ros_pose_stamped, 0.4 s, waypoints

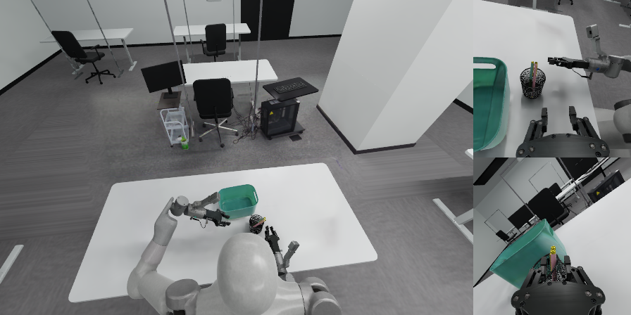R 358 -149 127, 99 13 4, 13 -81 -58, 27. L 360 86 260, -3 -84 -55, -97 -10 22, 35. Camera -74 37 1202, 68 -1 -73, -3 -100 -1
right_pose: {position: {x: 0.3582, y: -0.1494, z: 0.1271}, orientation: {x: -0.672, y: 0.169, z: -0.671, w: 0.263}}
right_gripper: {position: 0.0271}
left_pose: {position: {x: 0.3601, y: 0.0860, z: 0.2597}, orientation: {x: 0.687, y: -0.549, z: 0.283, w: 0.383}}
left_gripper: {position: 0.0346}

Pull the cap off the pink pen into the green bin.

right_pose: {position: {x: 0.4134, y: -0.1287, z: 0.1148}, orientation: {x: -0.671, y: 0.172, z: -0.673, w: 0.260}}
right_gripper: {position: 0.0272}
left_pose: {position: {x: 0.3602, y: 0.0861, z: 0.2596}, orientation: {x: 0.687, y: -0.549, z: 0.283, w: 0.383}}
left_gripper: {position: 0.0338}
